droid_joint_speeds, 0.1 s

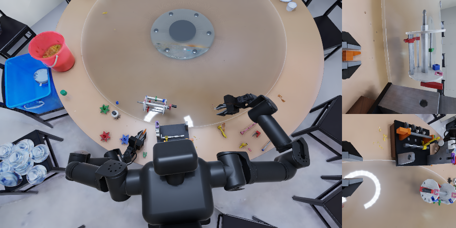R joints 9 -74 -3 -113 -24 16 72, 360 -312 225, 3 62 -79, 100 -4 0, 29. L joints -45 65 -121 -101 47 -38 36, 311 196 30, 78 -45 -43, -51 -86 0, 20. Camera 10 4 1258, 33 -1 -94, -9 -100 -2

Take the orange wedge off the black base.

[0.42, -0.24, -0.60, -0.84, 0.06, 1.29, -0.34, 0.68, 0.00, 0.00, 0.00, 0.00, 0.00, 0.00, 0.00, 0.64]
